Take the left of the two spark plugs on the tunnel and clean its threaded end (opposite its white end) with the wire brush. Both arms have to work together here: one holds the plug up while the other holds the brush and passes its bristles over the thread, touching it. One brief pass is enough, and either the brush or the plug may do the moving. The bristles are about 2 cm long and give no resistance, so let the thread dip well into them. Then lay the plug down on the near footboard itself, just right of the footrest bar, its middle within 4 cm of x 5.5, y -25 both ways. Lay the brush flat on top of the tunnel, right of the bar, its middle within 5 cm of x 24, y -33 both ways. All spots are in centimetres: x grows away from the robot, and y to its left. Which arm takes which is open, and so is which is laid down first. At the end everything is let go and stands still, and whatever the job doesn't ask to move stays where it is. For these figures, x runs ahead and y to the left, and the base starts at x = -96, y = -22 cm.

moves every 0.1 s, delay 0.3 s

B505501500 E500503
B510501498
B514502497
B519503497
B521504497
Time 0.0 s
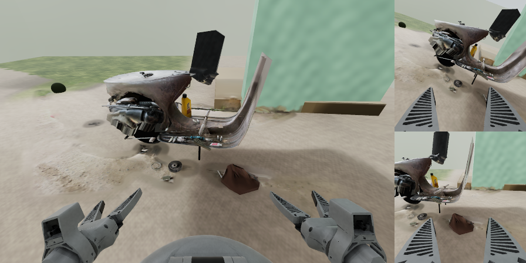C533 R573608330501535594600499499119e549564168 L438612330501536593595469511118e456565168 E500533

B522504497
B522504496
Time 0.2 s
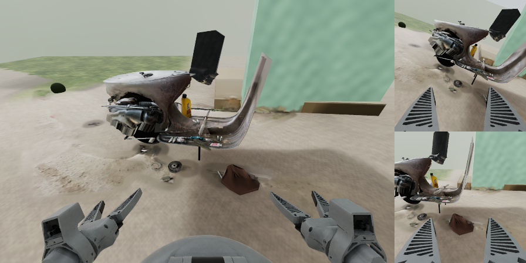C533 R573608330501535594600499499119e549564168 L438612330501536593595469511118e456565168 E500533

B522504496
B522504496
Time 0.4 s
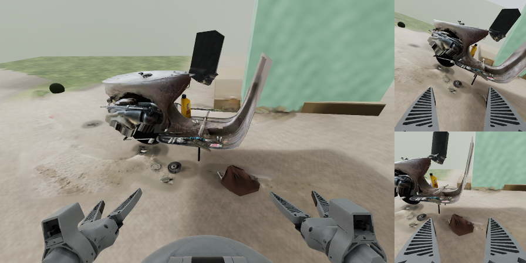C533 R573608330501535594600499499119e549564168 L438612330501536593595469511118e456565168 E500533

B522505496
B522505496
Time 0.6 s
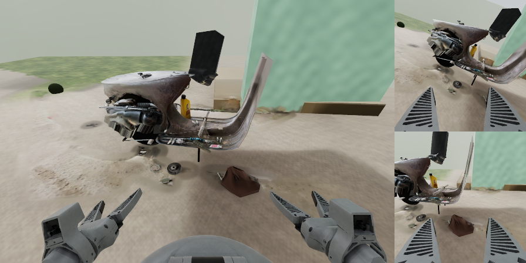C533 R573608330501535594600499499119e549564168 L438612330501536593595469511118e456565168 E500533

B522505496
B522505497
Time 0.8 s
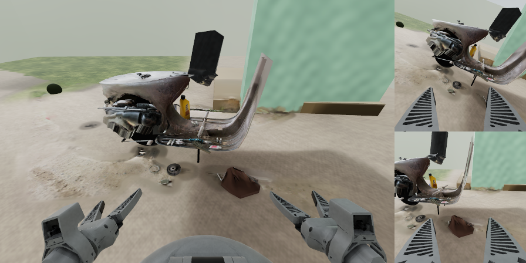C533 R573608330501535594600499499119e549564168 L438612330501536593595469511118e456565168 E500533

B522505497
B522504497
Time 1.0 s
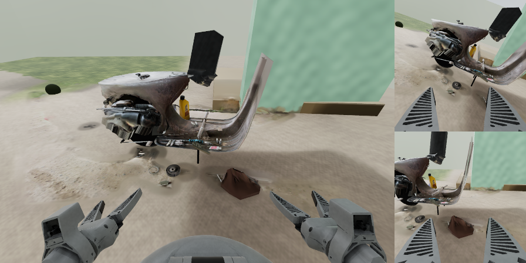C533 R573608330501535594600499499119e549564168 L438612330501536593595469511118e456565168 E500533

B522504496
B522504496
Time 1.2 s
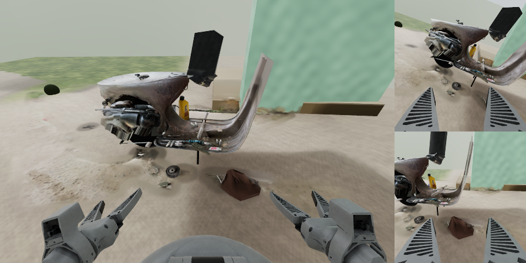C533 R573608330501535594600499499119e549564168 L438612330501536593595469511118e456565168 E500533

B522505496
B522505496
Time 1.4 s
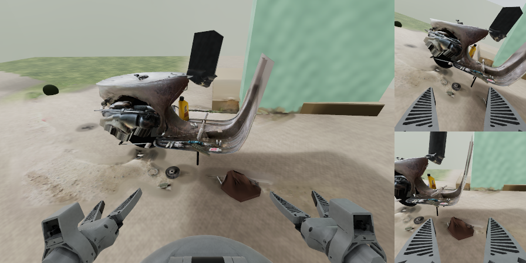C533 R573608330501535594600499499119e549564168 L438612330501536593595469511118e456565168 E500533

B522505496
B522505496
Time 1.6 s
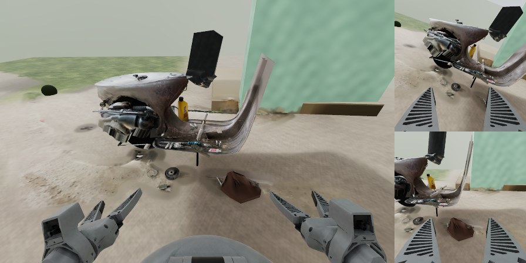C533 R573608330501535594600499499119e549564168 L438612330501536593595469511118e456565168 E500533

B522504497
B522504497
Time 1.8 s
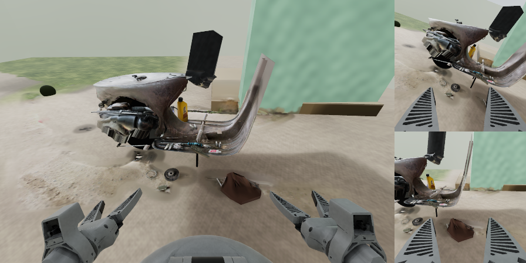C533 R573608330501535594600499499119e549564168 L438612330501536593595469511118e456565168 E500533

B522504496
B522505496
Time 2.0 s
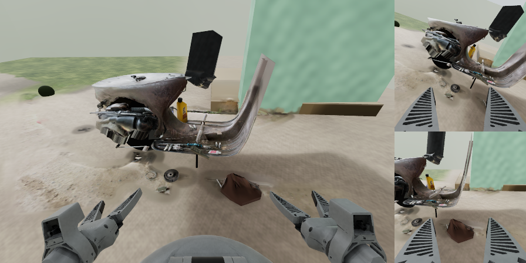C533 R573608330501535594600499499119e549564168 L438612330501536593595469511118e456565168 E500533

B522505496
B522505497
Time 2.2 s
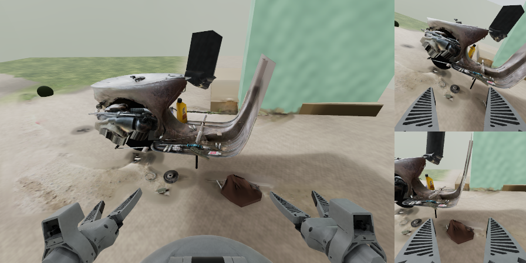C533 R573608330501535594600499499119e549564168 L438612330501536593595469511118e456565168 E500533

B522505497
B522505496
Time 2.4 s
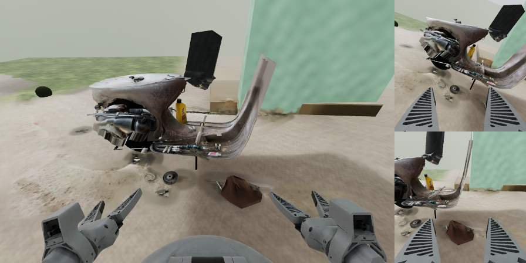C533 R573608330501535594600499499119e549564168 L438612330501536593595469511118e456565168 E500533

B522505496
B522504496
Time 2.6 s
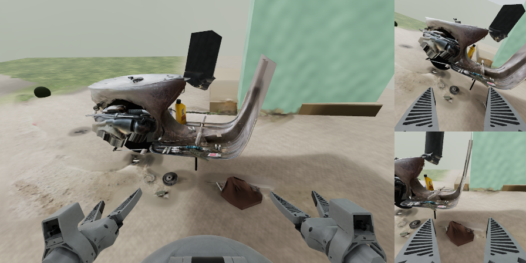C533 R573608330501535594600499499119e549564168 L438612330501536593595469511118e456565168 E500533

B522504496
B522504496
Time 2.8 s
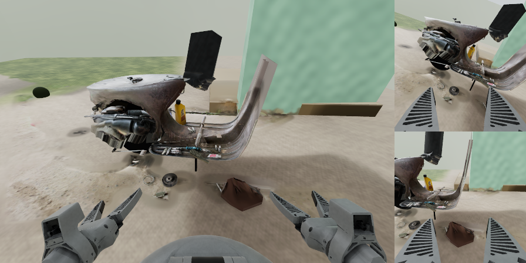C533 R573608330501535594600499499119e549564168 L438612330501536593595469511118e456565168 E500533

B522505497
B522505497
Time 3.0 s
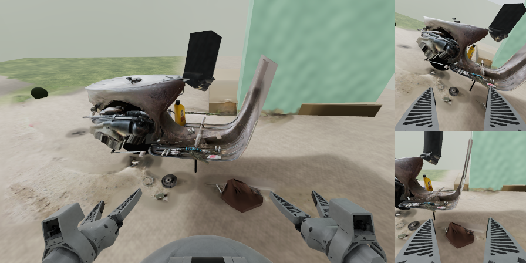C533 R573608330501535594600499499119e549564168 L438612330501536593595469511118e456565168 E500533

B522505496
B522505496
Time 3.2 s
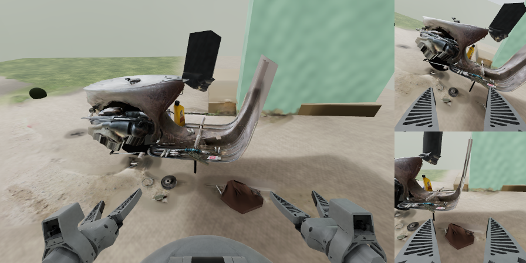C533 R573608330501535594600499499119e549564168 L438612330501536593595469511118e456565168 E500533

B522505496
B522505496
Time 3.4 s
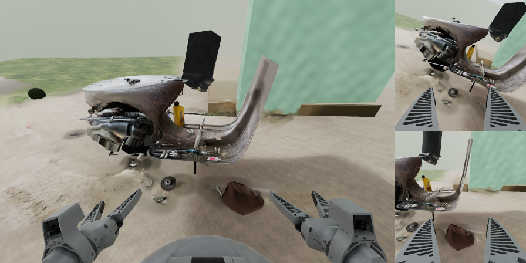C533 R573608330501535594600499499119e549564168 L438612330501536593595469511118e456565168 E500533

B522504496
B522504497
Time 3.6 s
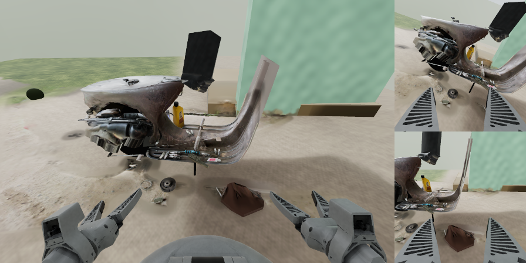C533 R573608330501535594600499499119e549564168 L438612330501536593595469511118e456565168 E500533

B522504497
B522505497
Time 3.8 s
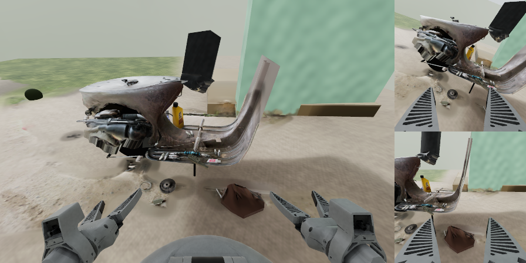C533 R573608330501535594600499499119e549564168 L438612330501536593595469511118e456565168 E500533

B522505496
B522505496
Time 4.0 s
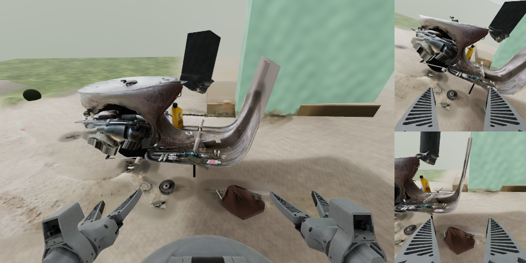C533 R573608330501535594600499499119e549564168 L438612330501536593595469511118e456565168 E500533

B522505496
B522505496
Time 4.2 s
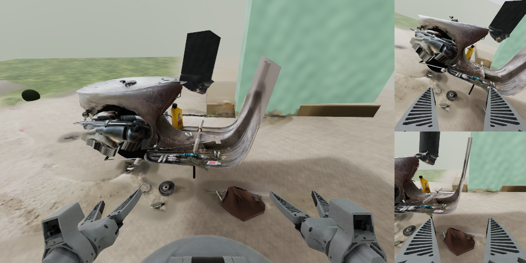C533 R573608330501535594600499499119e549564168 L438612330501536593595469511118e456565168 E500533

B522505496
B522505496
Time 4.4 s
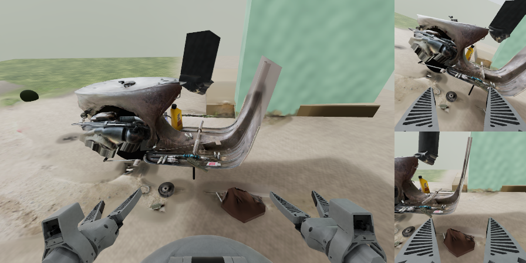C533 R573608330501535594600499499119e549564168 L438612330501536593595469511118e456565168 E500533

B522504496
B522504497
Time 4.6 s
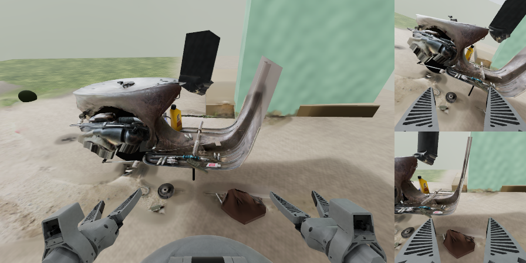C533 R573608330501535594600499499119e549564168 L438612330501536593595469511118e456565168 E500533

B522504497
B522505496
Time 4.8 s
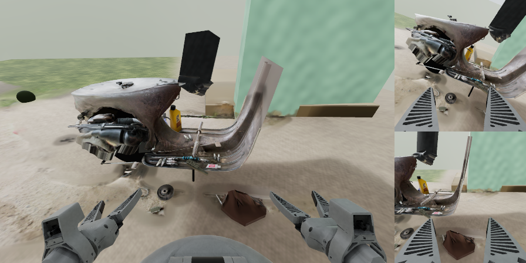C533 R573608330501535594600499499119e549564168 L438612330501536593595469511118e456565168 E500533

B522505496
B522505496
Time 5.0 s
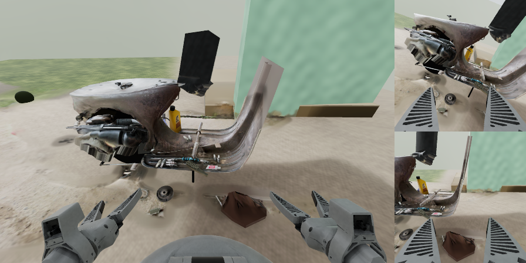C533 R573608330501535594600499499119e549564168 L438612330501536593595469511118e456565168 E500533

B522505496
B522505496
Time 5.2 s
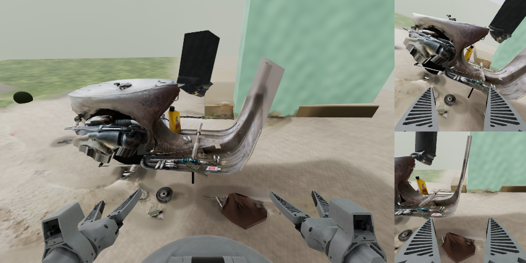C533 R573608330501535594600499499119e549564168 L438612330501536593595469511118e456565168 E500533

B522505497
B522505497
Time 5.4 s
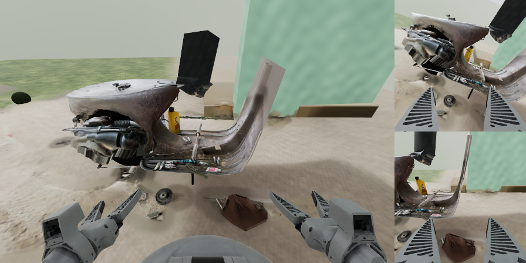C533 R573608330501535594600499499119e549564168 L438612330501536593595469511118e456565168 E500533

B522505497
B522504496
